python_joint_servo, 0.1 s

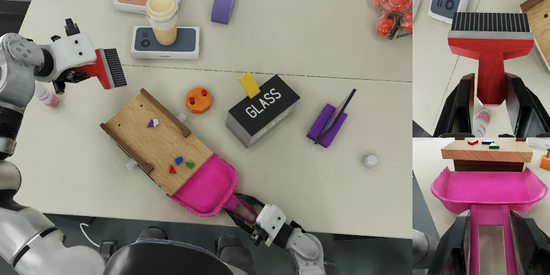R joints 17 -32 11 -6 21 -17 51, 180 -64 38, 42 90 -13, 91 -42 -1, 34. L joints -83 77 -63 30 -24 21 -68, 377 277 176, 46 -22 -86, -82 -47 -32, 24. Camera 70 -22 728, 34 6 -94, 16 -99 0
right.servo_j([0.301, -0.560, 0.192, -0.113, 0.366, -0.289, 0.893])
right.gripper.move(0.034)
left.servo_j([-1.442, 1.348, -1.100, 0.525, -0.415, 0.373, -1.182])
left.gripper.move(0.024)

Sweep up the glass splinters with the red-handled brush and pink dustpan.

right.servo_j([0.291, -0.547, 0.206, -0.130, 0.350, -0.272, 0.869])
right.gripper.move(0.000)
left.servo_j([-1.623, 1.265, -1.204, 0.516, -0.183, 0.326, -1.359])
left.gripper.move(0.000)
